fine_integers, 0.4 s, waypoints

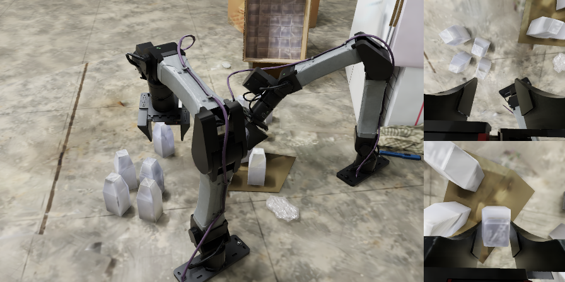R 270 -27 80, 19 60 -77, 95 -31 0, 49. L 253 276 243, 31 -21 -93, -58 -81 0, 78. Camera -499 677 836, 65 -48 -59, -59 -81 0
27034,-2690,7997,-21309,-15471,-7584,4858,25266,27641,24334,28358,-9098,5517,7804

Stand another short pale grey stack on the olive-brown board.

27057,-2617,6733,-21302,-15499,-7512,7872,25303,27638,24414,28418,-9037,5574,7880
